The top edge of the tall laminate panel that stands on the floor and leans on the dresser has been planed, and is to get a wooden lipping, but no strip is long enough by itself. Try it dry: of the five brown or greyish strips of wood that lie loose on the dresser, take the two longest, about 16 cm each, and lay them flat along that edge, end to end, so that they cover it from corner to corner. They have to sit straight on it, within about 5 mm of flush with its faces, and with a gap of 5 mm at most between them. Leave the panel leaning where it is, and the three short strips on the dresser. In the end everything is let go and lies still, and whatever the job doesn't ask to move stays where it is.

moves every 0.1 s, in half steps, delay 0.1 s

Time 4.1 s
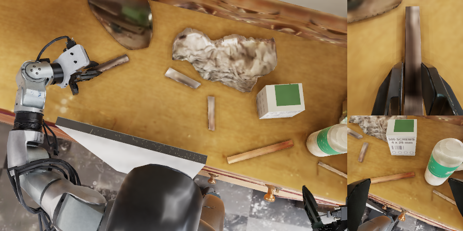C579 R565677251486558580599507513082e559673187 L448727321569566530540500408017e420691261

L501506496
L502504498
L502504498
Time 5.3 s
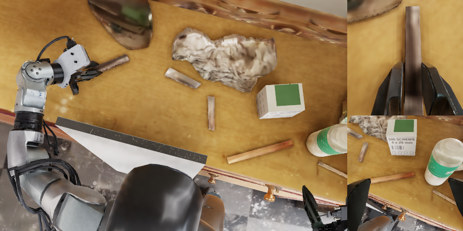C579 R565677251486558580599507513082e559673187 L448727321568566530540500409018e420691260

L498394486502498502490
L497358472509496503490
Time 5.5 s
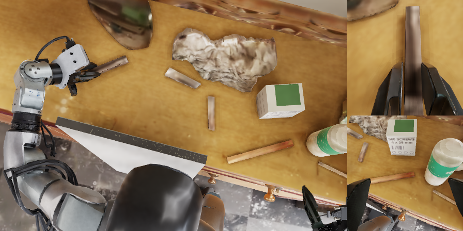C579 R565677251486558580599507513082e559673187 L447723319567569529541498409018e418689259

L499350456508496501490
L500352441510504500490
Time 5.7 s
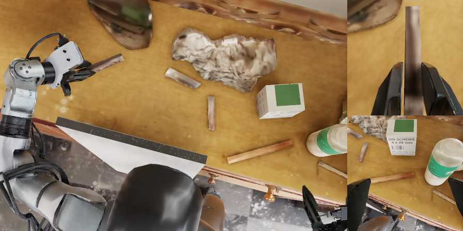C579 R565677251486558580599507513082e559673187 L446713316565570530543499409018e414683257

L502354437512510498490
L500374439511518496490
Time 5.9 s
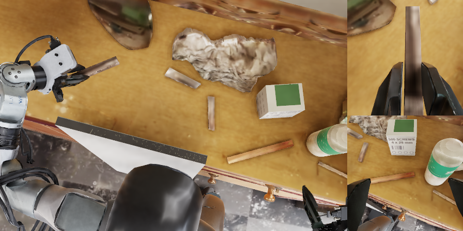C579 R565677251486558580599507513082e559673187 L445702310564571529542500409018e411678253

L499388443511522494490
L497416456509522494490
